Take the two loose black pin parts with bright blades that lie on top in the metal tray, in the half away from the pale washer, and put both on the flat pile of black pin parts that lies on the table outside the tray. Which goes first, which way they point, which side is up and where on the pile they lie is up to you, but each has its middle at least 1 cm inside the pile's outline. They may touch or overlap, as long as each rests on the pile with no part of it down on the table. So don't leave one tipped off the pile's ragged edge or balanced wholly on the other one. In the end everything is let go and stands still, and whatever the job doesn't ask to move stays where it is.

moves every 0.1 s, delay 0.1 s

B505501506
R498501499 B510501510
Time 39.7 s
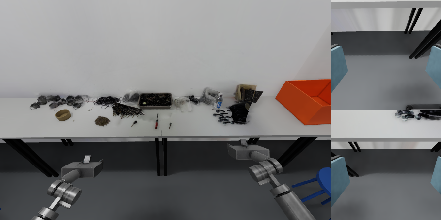C541 R600673370500567574600498502082e606636254 L401688353499568573600500501082e398639237 E500541

B515502513
B518503515
B518504515
B518504516
B518504516
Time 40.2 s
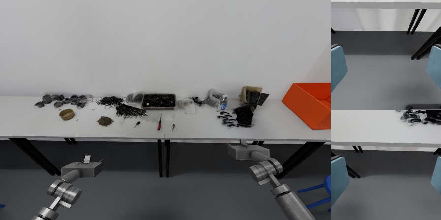C541 R600673370500567575600498502082e606636253 L401688353499568573600500501082e398639236 E500541

B518504516
B518504516
B518504516
B518503516
B519503516
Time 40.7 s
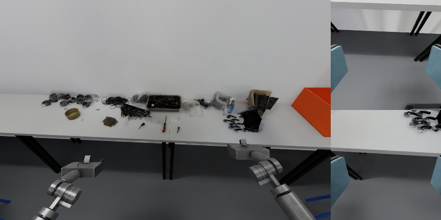C541 R600673370500567575600498502082e606636253 L401688353499568573600500501082e398639237 E500541

B519503516
B519504516
B518504516
B518504515
B518504516
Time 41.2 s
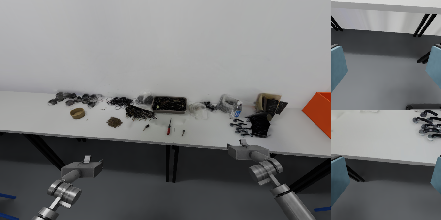C541 R600673370500567575600498502082e606636253 L401688353499568573600500501082e398639237 E500541

B518504516
B519504516
B519504516
B519504516
B518503516
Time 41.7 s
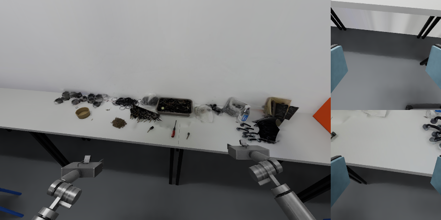C541 R600673370500567575600498502082e606636253 L401688353499568573600500501082e398639236 E500541

B518503515
B518503516
B518504516
B518504516
B519504516
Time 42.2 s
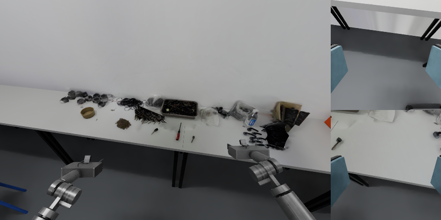C541 R600673370500567575600498502082e606636253 L401688353499568573600500501082e398639237 E500541

B519504516
B519504516
B518504515
B518504516
B518503516
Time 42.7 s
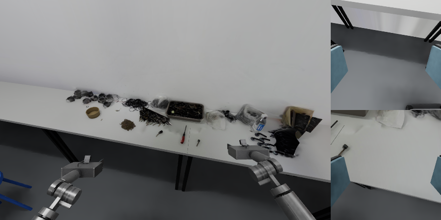C541 R600673370500567575600498502082e606636253 L401688353499568573600500501082e398639236 E500541

B518503516
B519503516
B519504516
B519504516
B518504516
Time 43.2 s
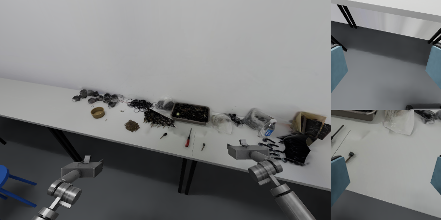C541 R600673370500567575600498502082e606636253 L401688353499568573600500501082e398639236 E500541

B518504515
B518503515
B518503515
B519503516
B519504516
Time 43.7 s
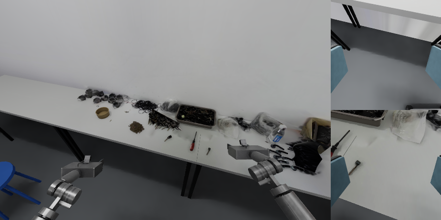C541 R600673370500567575600498502082e606636253 L401688353499568573600500501082e398639236 E500541

B519504516
B519504516
B518504516
B518503516
B518503516
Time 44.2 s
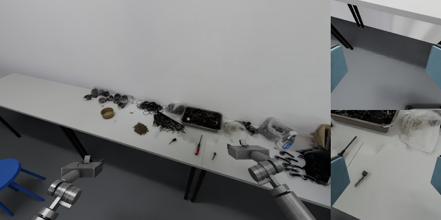C541 R600673370500567575600498502082e606636253 L401688353499568573600500501082e398639237 E500541

B518503516
B519504516
B519504515
B519504516
B519504516
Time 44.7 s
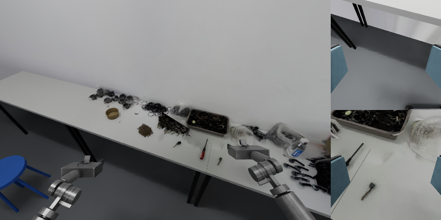C541 R600673370500567575600498502082e606636253 L401688353499568573600500501082e398639236 E500541

B518503516
B518503516
B518503516
B518504516
B519504516
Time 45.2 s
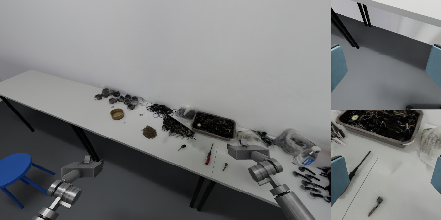C541 R600673370500567575600498502082e606636253 L401688353499568573600500501082e398639237 E500541

B519504516
B519503515
B519503515
B519503516
B518504516
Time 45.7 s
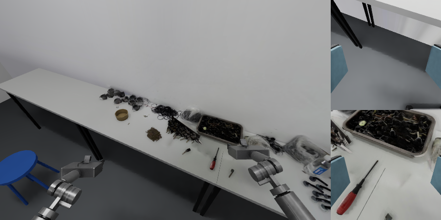C541 R600673370500567575600498502082e606636253 L401688353499568573600500501082e398639236 E500541

B518504516
B518504516
B519503516
B519503516
B519503516
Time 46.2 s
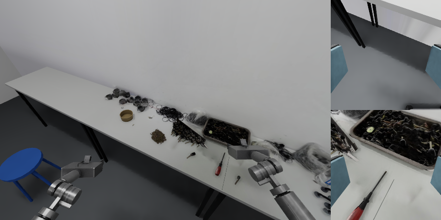C541 R600673370500567575600498502082e606636253 L401688353499568573600500501082e398639236 E500541

B519503515
B519504516
B518504516
B518504516
B518503516
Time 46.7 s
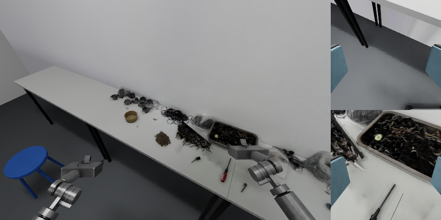C541 R600673370500567575600498502082e606636253 L401688353499568573600500501082e398639237 E500541

B519503515
B519503515
B519503515
B519504516
B518504516
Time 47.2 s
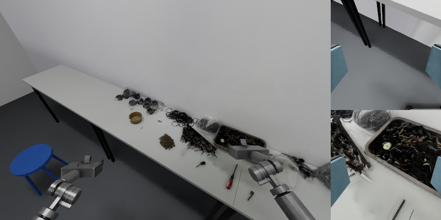C541 R600673370500567575600498502082e606636253 L401688353499568573600500501082e398639236 E500541

B518504516
B518503516
B519503516
B519503516
B519503516
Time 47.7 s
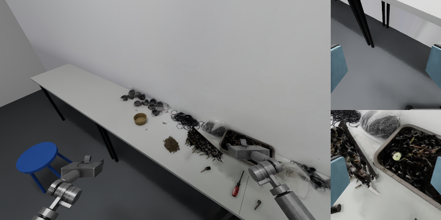C541 R600673370500567575600498502082e606636253 L401688353499568573600500501082e398639236 E500541

B519503516
B519503516
B519503516
B519504515
B518504515
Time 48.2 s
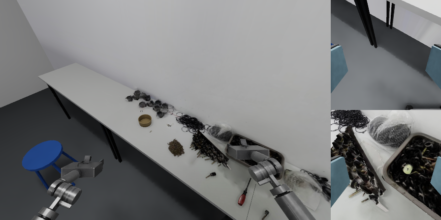C541 R600673370500567575600498502082e606636253 L401688353499568573600500501082e398639236 E500541

B518504516
B518503516
B519503516
B519503516
B519503516
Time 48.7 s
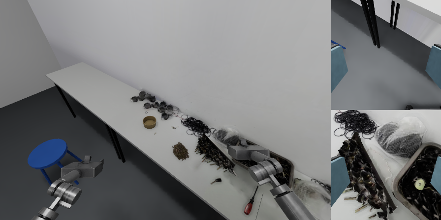C541 R600673370500567575600498502082e606636253 L401688353499568573600500501082e398639236 E500541

B519503516
B514502511
B509502507
hold
hold
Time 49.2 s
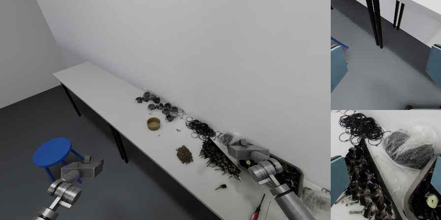C541 R600673370500567575600498502082e606636253 L401688353499568573600500501082e398639237 E500541

hold
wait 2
R500501500e501499502
R499506501497498500500e505498505
R497513500494497500500e510496511
R500518500492496500500e515493515
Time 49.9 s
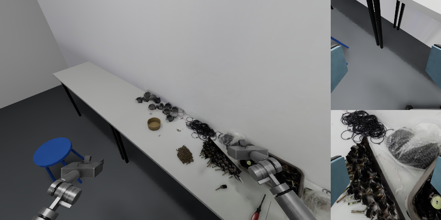C541 R599675370498569573600499504082e608635255 L401688353499568573600500501082e398639236 E500541

R504523498489496500500e519490519
R511526495486496499500e523487522
R518527491484497498500e525484523
R527526487483499498500e527482523
R536524483482501498500e528479522
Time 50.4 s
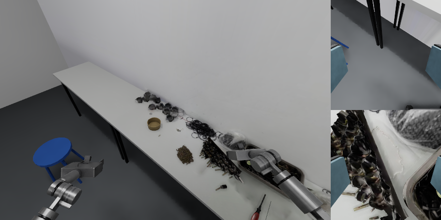C541 R604690365494587550599500511082e620627266 L401688353499568573600500501082e398639236 E500541

R544520480482503498500e528477521
R549515477482505498500e527476519
R553509475483507498500e526475517
R553503475485509499500e525475514
R550498475486510500500e522476512
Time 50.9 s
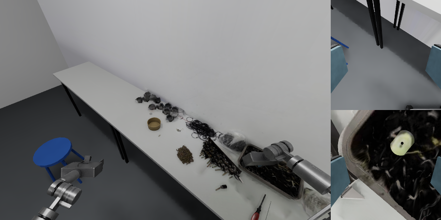C541 R626698353499598522600501502082e632617275 L401688353499568573600500501082e398639236 E500541

R546494476488510500500e520477510
R539491479491510501500e517480507
R532491483493509501500e513484505
R523493488495506501500e509488504
R513495494497503501500e505493503
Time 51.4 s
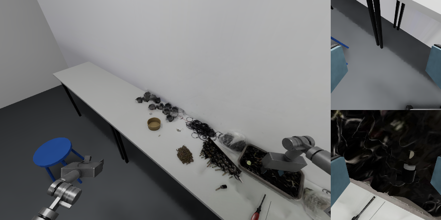C541 R646695342499600503599501485082e641607279 L401688353499568573600500501082e398639236 E500541

R505498498e502497501
hold
hold
hold
hold
R504504500500503499460
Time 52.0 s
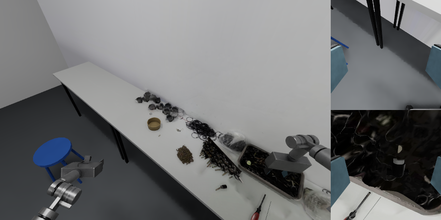C541 R649695341499600501599502483082e642605280 L401688353499568573600500501082e398639236 E500541

R509508501500505499460
R510510501500505500462
R505506501500503500481
R503502500500501500495
hold
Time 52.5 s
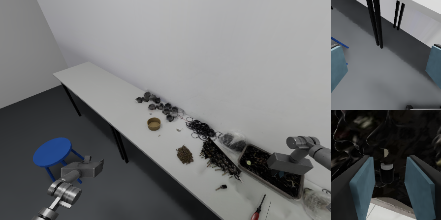C541 R652698341499600501597501476030e641604282 L401688353499568573600500501082e398639236 E500541

R501506500
R501511500
R502512499
R501513501
R500512500
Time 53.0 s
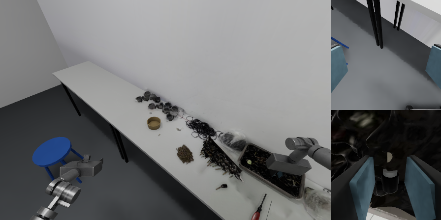C541 R652699341499600501597501476030e641601283 L401684353499569573600500502082e398638237 E500541

R501508500500500499471
R501502500499500499471
R500500500500500500484
R500500500500500500484e501495501
R500501500500500500484e500496502
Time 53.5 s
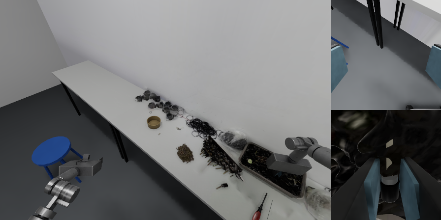C541 R652700341499600501597501476017e642601283 L401683353499568573600500501082e397639237 E500541

R501492500
R500484500
R501476500
R501470501
R501460501
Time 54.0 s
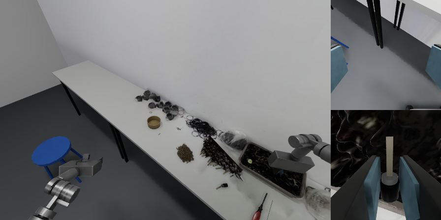C541 R652690341500600501597500476017e648596281 L401683353499568573600500501082e397639237 E500541

R501453501
R502472501
R501493501
hold
hold
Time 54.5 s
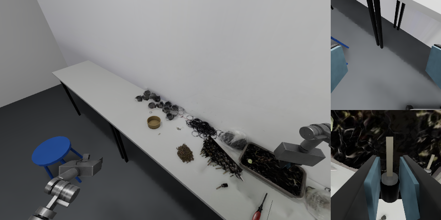C541 R653678342500600502597501476017e652591280 L401683353499568573600500501082e397639237 E500541

hold
R493504506501498500490e495502505
R474514522503494498490e483508515
R446525540507488496490e467514527
R418530552511482496490e453518533
R397528554513478497490e443518533
R384521550514476498490e438516530
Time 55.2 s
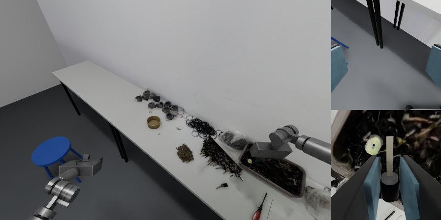C541 R621690362504598517600496500017e636597291 L401683353499568573600500501082e397639237 E500541

R383512539514477500490e441512524
R399505525512481502490e452508516
R436502512507488502490e470504508
R474501504502495501490e487502503
R496500501
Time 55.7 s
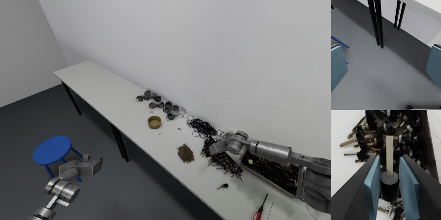C541 R578693374494594534596496527017e614601299 L401683353499568573600500501082e397639237 E500541

hold
hold
hold
R500506503
R500512505
R502512505
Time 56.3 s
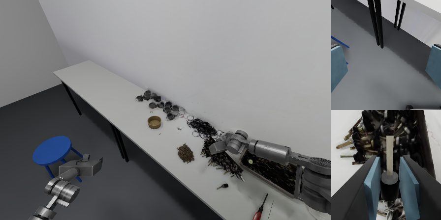C541 R580694376495594534596495526017e612602299 L401683353499568573600500501082e397639237 E500541

R499512505
R499513505500499499490
R499509502
R499507501
R499509501
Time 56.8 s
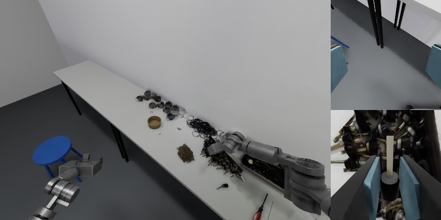C541 R580700378496594534596495527017e604603300 L401683353499568573600500501082e397639237 E500541

R499506500500500500514
R499502499500500500514
R500500500500500500510
hold
hold
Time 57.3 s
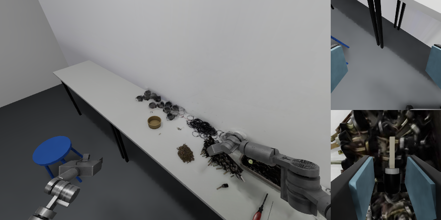C541 R579701378495594534596495527030e603604299 L401683353499568573600500501082e397639237 E500541

hold
R500491497
R501482494
R506472495
R510464496
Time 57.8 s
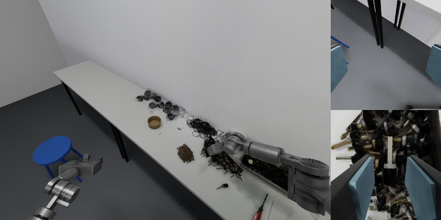C541 R579694375495594534596495528030e611601299 L401683353499568573600500501082e397639237 E500541

R513455497
R514450497
R515448497
R515448497
R514448497e521490494
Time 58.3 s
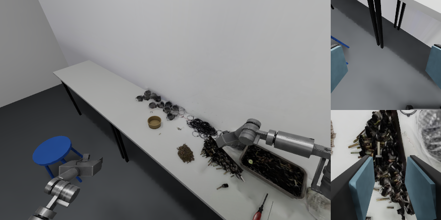C541 R585671373495594534596495528030e627592300 L401683353499568573600500501082e397639237 E500541

R514448497e517494494
R506471498
R501492500
hold
hold
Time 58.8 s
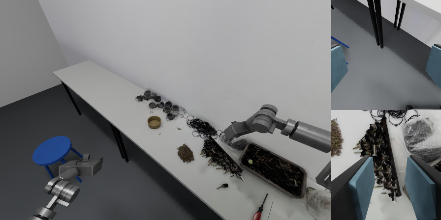C541 R590655372495594534596495528030e634589297 L401683353499568573600500501082e397639237 E500541

hold
R512508497498503500500e504502496
R541527487492509501500e514505488
R578549470486516502500e527508477
R606559453483523503500e536508467
R621558438483528503500e538505462
R622548430486530502500e536502460
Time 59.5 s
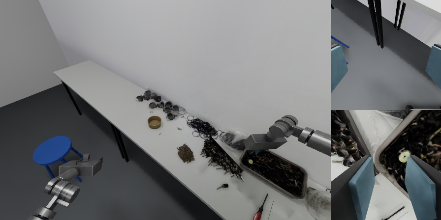C541 R632678354498599512600503496030e646591286 L401683353499568573600500501082e397639237 E500541

R612534429489528501500e531499462
R590520439493523500500e524497469
R555509462497514499500e515497480
R521503485499505499500e506499492
R503501497
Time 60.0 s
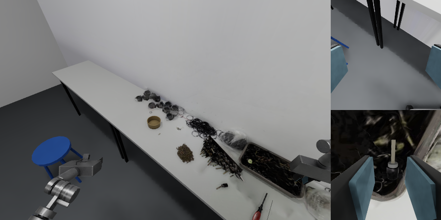C541 R671689328500600500593500462030e658590273 L401683353499568573600500501082e397639236 E500541

hold
hold
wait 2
R501502501
R502504502
R502504502
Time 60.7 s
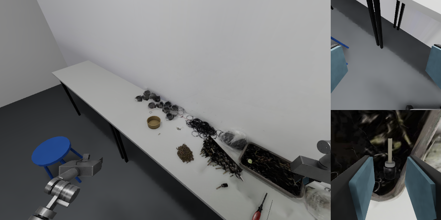C541 R671689329500600501593500462030e658591273 L401683353499568573600500501082e397639237 E500541

R502503502
R502503502
R501503502
R501502502
R501502502
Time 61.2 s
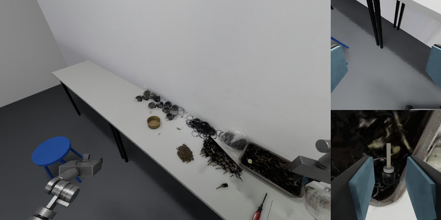C541 R672691330500600501593501462030e656592274 L401683353499568573600500501082e397639237 E500541

R501503501
R501503501
R501503502
R501503502
R501502502
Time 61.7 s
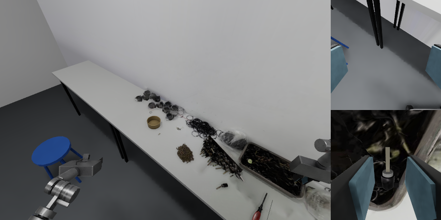C541 R673692331500600501592500462030e654593276 L401683353499568573600500501082e397639237 E500541

R501502501
R501503501e502505500 Le499509501
R501503501
hold
hold
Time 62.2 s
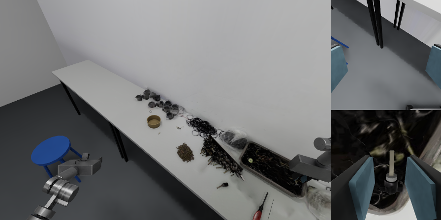C541 R672691331499600501593501463030e654592277 L401681352499568573600500501082e397639237 E500541

hold
R502503501500500500490
R503506502500500500490
R502511501e502515499 Le498518503
R501516501e503520499 Le497523504
R501513500
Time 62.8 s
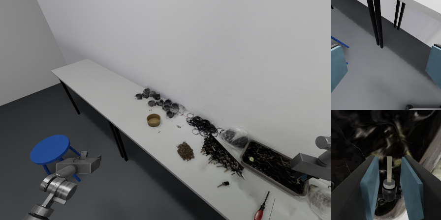C541 R673689332500600501593501462020e655590277 L401676352499569573600500502082e396638238 E500541

R500510500
R500509500
R500506500500500501480
R500503500500500500480
R500500500500500500494
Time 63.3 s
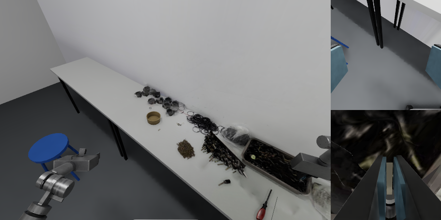C541 R673688332499600501593501462004e656590276 L401671352499568573600500501082e396639239 E500541

hold
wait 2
R500493500
R500485500
R501475500
R501469500
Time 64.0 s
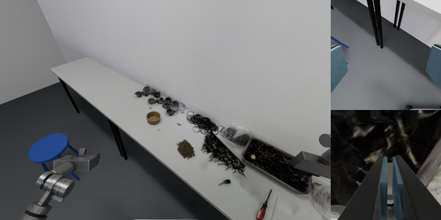C541 R673682332499600501593501463004e658587274 L401671352499568573600500501082e396639239 E500541

R501460501
R501452501
R501471502
R501492502e500502499
hold
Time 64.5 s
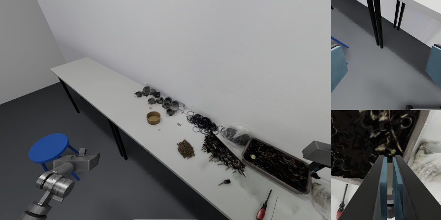C541 R674665332499600502593501462004e663580271 L401671352499568573600500501082e396639239 E500541

hold
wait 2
R499501501e499501501
R498502503500502500497e498502503
R494502506500504500497e496503505
R491503508500506500497e494505507
